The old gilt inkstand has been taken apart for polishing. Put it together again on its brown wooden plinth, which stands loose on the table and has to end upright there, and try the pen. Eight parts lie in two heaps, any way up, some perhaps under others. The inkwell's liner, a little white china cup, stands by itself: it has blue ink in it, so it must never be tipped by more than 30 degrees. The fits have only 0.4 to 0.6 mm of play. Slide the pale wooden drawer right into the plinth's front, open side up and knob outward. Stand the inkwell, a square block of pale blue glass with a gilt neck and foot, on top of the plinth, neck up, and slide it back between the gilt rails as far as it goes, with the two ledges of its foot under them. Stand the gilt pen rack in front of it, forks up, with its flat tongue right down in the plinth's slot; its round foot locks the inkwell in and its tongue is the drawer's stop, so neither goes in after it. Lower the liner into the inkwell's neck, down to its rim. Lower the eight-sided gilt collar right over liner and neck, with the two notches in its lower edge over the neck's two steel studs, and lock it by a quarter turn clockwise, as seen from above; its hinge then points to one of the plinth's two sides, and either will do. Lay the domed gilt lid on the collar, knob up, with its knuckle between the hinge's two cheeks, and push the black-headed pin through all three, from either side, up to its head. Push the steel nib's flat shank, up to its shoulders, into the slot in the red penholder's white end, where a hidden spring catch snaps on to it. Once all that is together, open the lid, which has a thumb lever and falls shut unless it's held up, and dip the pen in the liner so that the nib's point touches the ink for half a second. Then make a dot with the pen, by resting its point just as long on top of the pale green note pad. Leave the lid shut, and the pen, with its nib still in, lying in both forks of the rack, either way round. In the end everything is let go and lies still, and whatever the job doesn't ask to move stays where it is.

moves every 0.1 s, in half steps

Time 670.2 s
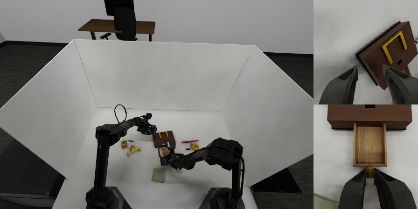C546 R530735351490586550598500520013 L505728390548587509584457466042

L515518498501502498495
L507518498502502501495
L505514497502502501495
R498500508 L505508497502502501495
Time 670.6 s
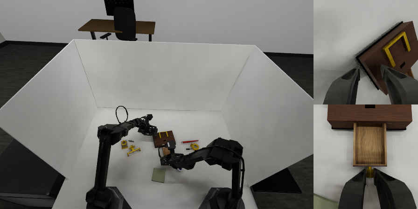C546 R530735351490586550598500520013 L505731390548587509583457465035

R496500513 L505502495500502500495
R496498515 L505502495500502500495
R496498513 L504502495500502500495
R496500515 L505500495500502500495
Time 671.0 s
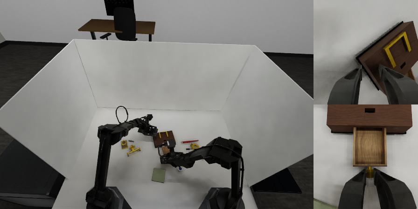C546 R530735353490586550598500520013 L506731390548587509583457465028

R494500515 L504500495500502500495
R497498510 L502500494500502500495
R496498505 L501500498500500500495
R497498503 L499500498500500500495
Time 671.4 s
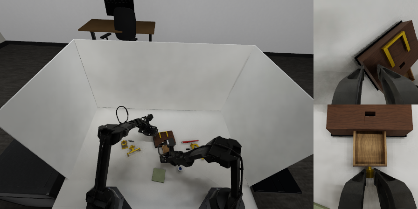C546 R529735355490586550598500520013 L506731390549587509583457465022

L499500498500500500495
L498500499500500500495
L498500499500500500495
L498500499500500500509
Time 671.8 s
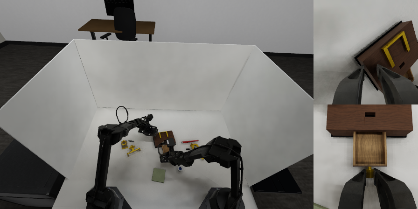C546 R529735355490586550598500520013 L506731390549587509583457465021

R497498510
R496498520
R495500526
R494502527
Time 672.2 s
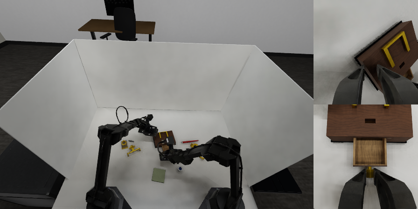C546 R529735359490586550598500520013 L506731390549587509583457465021

R497502518500500500514
R498500508500500500506
hold
R497500497
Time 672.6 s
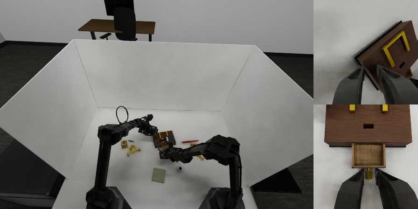C546 R529735361490586550598500519020 L506731390549587509583457465021

R497500497
R497500497
R495498496
R493494509499500502500
R493490519499502504500
R491490531
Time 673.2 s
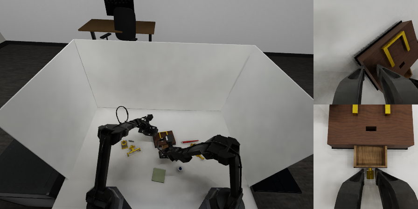C546 R528734362489586549598500520020 L506731390549587509583457465021

R493494538
R496496528
R497500524
R496498522
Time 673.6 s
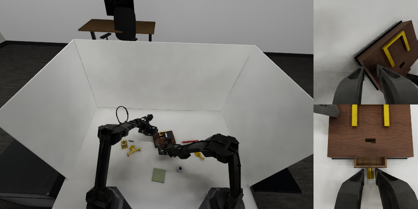C546 R527734367489586549598501519020 L506731390549587509583457465021

R498500522
R496498520
R499498512
R499498512
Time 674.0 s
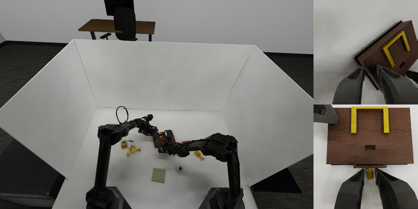C546 R526734369489586549598501519020 L506731390549587509583457465021

R498498516
R497500518
R498498514
R500498506
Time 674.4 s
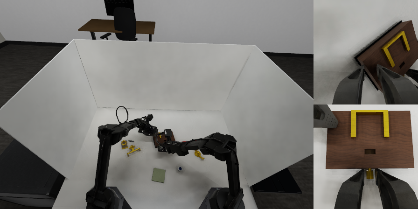C546 R526734371490586549598501519020 L506731390549587509583457465021

R500496506
R500498506
R500496506
R500496506
R501496504
R501496504
R501496504
R501498504
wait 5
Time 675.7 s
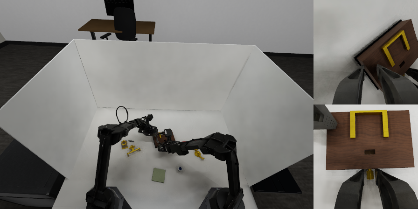C546 R526734372490586549598501518020 L506731390549587509583457465021

R501492490 L495480503500500500514
R506488479 L491460504
R506468471 L465448505502502501495
R509456461 L440448506504502501488
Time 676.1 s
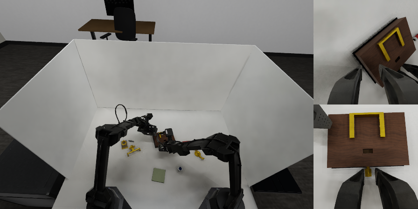C546 R527731371489586550598501518020 L504726388548587507583457464026

R508450459 L423454507504500501493
R532458459487502501500 L427468502507508504500
R557466462477506500500 L435480494509518505500
R569470470474512503500 L447486489510522507500
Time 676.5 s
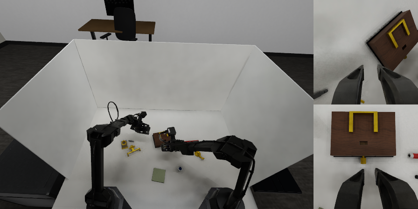C546 R533722366490589544598501521020 L491721387546588507581461456022

R579474472474516509500 L449490488510524507500
R577478470475516516500 L447492489512524510500
R575480471476514518500 L446492491512524510500
R572480475480516526500 L444492490512524510500
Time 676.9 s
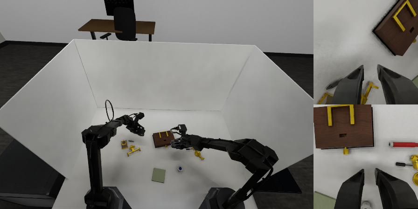C546 R546717363485593533598510516020 L483721384542591505575468442022

R572480473483518531500 L444494486512526510500
R561484474486520527500 L449494490510522507500
R561482476494522529500 L445494489510524507537
R561482474500522531500 L440496485512528510537
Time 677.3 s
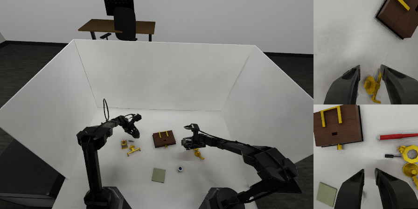C546 R558712361472591531596527509020 L474721381538592504565476428045

R552486479499520527500 L449494490510522509524
R528498483496516515500 L446496487510524509505
R502506484496508507500 L438496484513530512500
R494510484 L426496481515532513500
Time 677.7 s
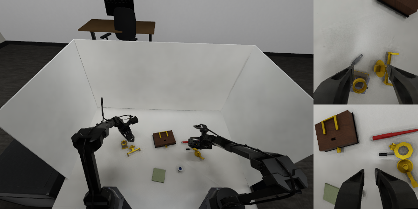C546 R564710361467588535594535501020 L464720378532595504552486416059

R496512484 L422496480515534513500
R496512486 L448498487510520509500
R496512486 L453498489508518509500
R495508488 L458500488509520507500
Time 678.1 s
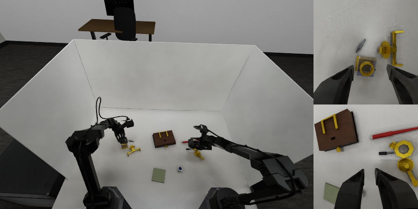C546 R564710360467588535594535501020 L455720375527596505537495407059

R498506493 L451498488509520507500
R499506496 L465500492505510505500
R499504498 L482510497503506503500
L494518500
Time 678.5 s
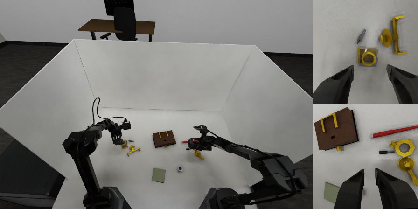C546 R563711359467588534594535501020 L450720373525597507530499405059

L494524500502504501500
R499504498 L494526498
L495528496498502499500
L495528496
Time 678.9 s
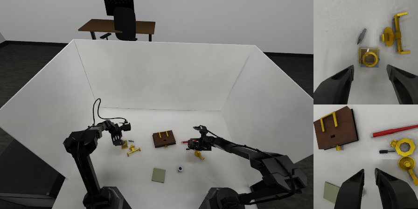C546 R563711359467588534594535501020 L449723374524597508527501404059

L495528496498500501500
L494526498
L497520497
L499514498
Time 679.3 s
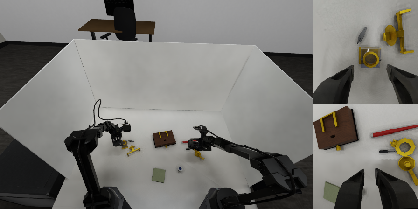C546 R563711359467588534594535501020 L449725374523597508527501404059

L499512498
L497512495
L499512496
L499512498
L499508498
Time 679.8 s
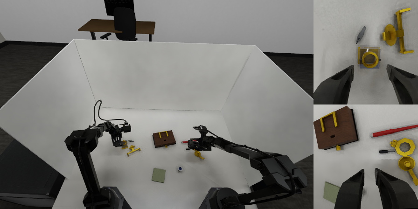C546 R563711359467588534594535501020 L449726373523597507527500404059

L500504500
hold
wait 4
L503514503502502499500
L505526504
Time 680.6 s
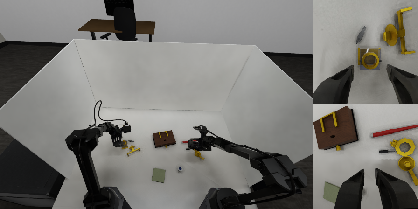C546 R563711359467588534594535501020 L449728374524597507526501404059

L506530502
L506526500500502500500
L509522498
L509518496
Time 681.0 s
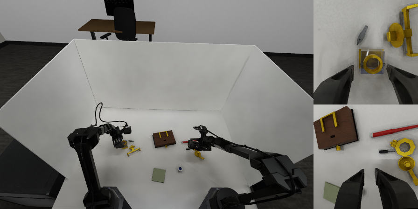C546 R563711359467588534594535501020 L449732374524597508526501404059

L509516498
L510516501
L513518498
L513514499
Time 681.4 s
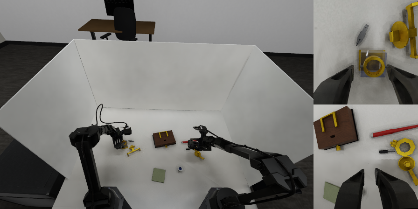C546 R563711359467588534594535501020 L449735374524597508527501404059

L513506499
L513502499
L511500499
L511500499
